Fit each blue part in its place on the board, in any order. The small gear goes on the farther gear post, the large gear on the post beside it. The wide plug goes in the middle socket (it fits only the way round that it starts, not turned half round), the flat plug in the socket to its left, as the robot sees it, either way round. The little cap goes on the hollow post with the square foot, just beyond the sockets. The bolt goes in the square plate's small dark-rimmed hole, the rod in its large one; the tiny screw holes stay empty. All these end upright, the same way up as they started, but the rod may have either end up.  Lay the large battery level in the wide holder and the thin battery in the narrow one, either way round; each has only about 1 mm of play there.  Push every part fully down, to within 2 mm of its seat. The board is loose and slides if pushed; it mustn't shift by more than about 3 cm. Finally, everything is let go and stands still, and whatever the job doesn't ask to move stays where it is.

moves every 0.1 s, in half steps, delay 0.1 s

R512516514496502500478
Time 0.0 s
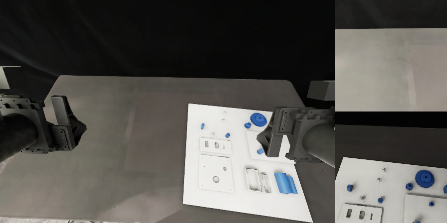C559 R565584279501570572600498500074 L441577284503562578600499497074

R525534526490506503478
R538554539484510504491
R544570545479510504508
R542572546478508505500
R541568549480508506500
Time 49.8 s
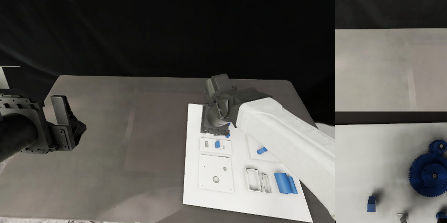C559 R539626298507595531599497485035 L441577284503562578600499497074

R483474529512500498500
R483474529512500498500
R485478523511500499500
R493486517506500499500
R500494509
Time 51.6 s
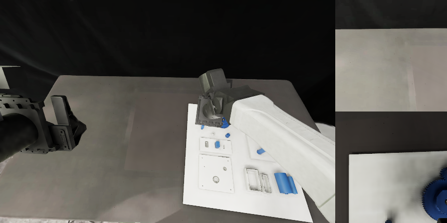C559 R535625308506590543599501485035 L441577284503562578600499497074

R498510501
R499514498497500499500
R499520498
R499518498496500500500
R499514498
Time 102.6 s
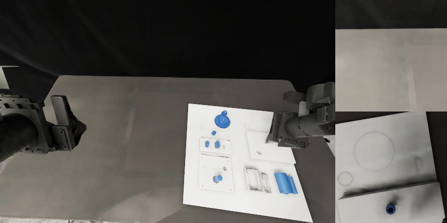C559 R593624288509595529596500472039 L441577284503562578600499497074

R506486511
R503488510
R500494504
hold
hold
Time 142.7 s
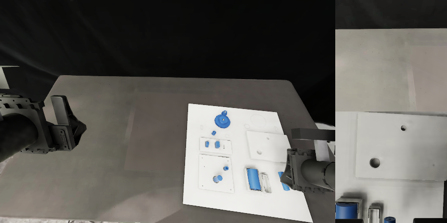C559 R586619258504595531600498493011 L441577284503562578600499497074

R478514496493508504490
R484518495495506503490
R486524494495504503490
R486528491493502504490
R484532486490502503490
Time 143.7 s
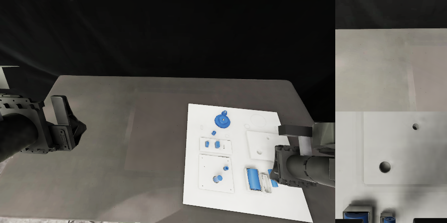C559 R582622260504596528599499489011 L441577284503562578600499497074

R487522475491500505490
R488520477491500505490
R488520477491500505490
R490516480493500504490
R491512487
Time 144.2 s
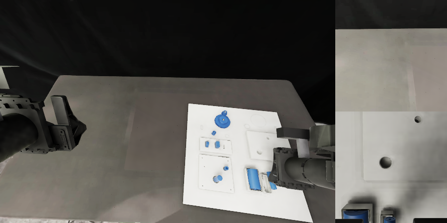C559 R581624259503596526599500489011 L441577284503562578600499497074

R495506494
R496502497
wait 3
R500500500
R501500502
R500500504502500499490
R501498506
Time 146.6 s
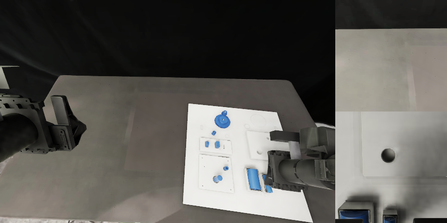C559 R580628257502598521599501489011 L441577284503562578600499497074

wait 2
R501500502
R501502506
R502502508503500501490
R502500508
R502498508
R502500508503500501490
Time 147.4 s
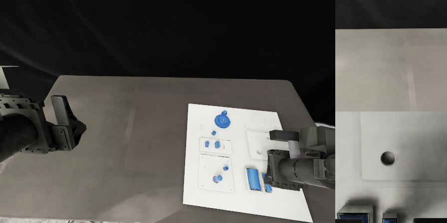C559 R580629258502598521599501489011 L441577284503562578600499497074

R502500508
R502502508
R504502507504500500490
R503502505508502498490
R503500505511502499490
R505498504512502498490
R504498503512502498490
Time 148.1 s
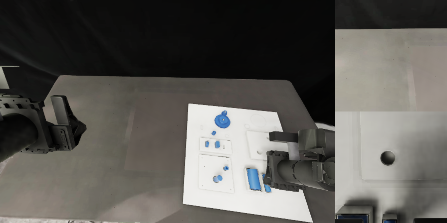C559 R580630257502597524599500489011 L441577284503562578600499497074

R503500501512502498490
R501500502508500498490
hold
hold
R504500503
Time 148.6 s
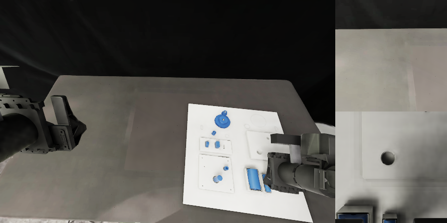C559 R580630258503596528599500489011 L441577284503562578600499497074

R504500503
hold
R501498502502500499520
R500496500500500500520
R501480502506500499517
R500464504512500498500
R498444505523500497500
R497430504529500496500
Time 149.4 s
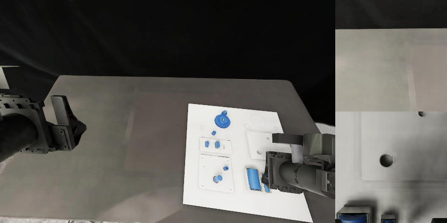C559 R581628258505595532599498489030 L441577284503562578600499497074

R494430497531500495500
R489434492531498495500
R484442481534498496500
R478444475535498498500
R466452457538496500500
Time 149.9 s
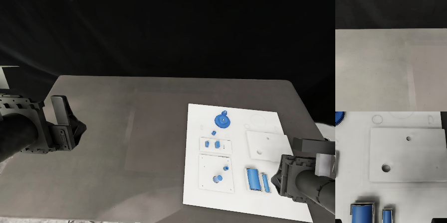C559 R580615257510585552599495488030 L441577284503562578600499497074

R455460444539496502500
R463476459527496504500
R463486459521496505500
R464498456516496505500
R462502448516496505500
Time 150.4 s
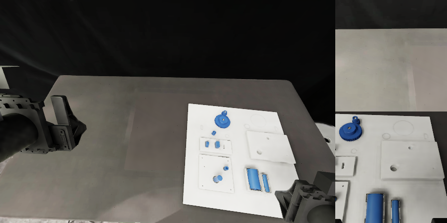C559 R574610248511570570599497488030 L441577284503562578600499497074

R470496459515496503500
R480496470513498502500
R483502473508500503500
R487500475505502502500
R491500478505502502500
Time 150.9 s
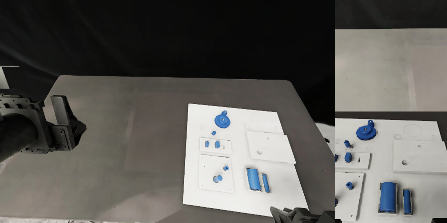C559 R569609241507562578600499492030 L441577284503562578600499497074

R494500480
R493500479504502500500
R492500480
R495500482504502500500
R500500487
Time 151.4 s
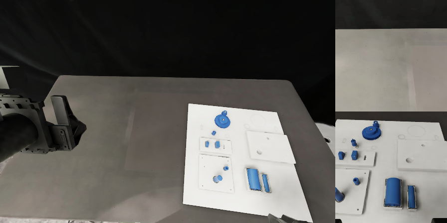C559 R566609237505559580600500493030 L441577284503562578600499497074

R502500490
R501500493
R502502495
R502500495
R501500493
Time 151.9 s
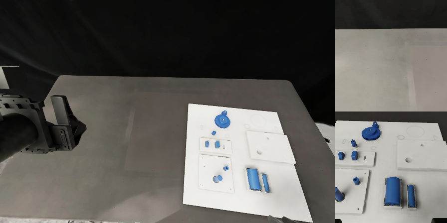C559 R566609237506559581600500492030 L441577284503562578600499497074

R502500495
hold
hold
hold
hold
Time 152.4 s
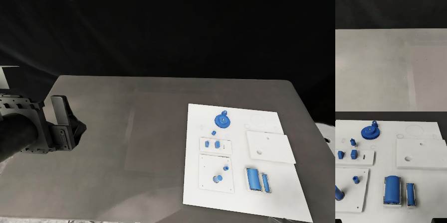C559 R566610236506559580600500492030 L441577284503562578600499497074

hold
hold
hold
hold
hold
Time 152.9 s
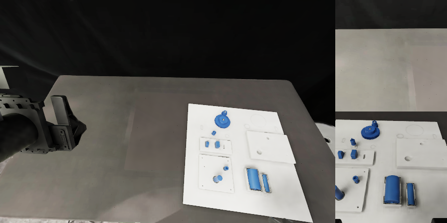C559 R566610236506559580600500492030 L441577284503562578600499497074

hold
hold
hold
hold
hold
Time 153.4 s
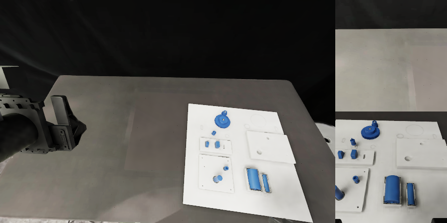C559 R566610236506559580600500492030 L441577284503562578600499497074

done
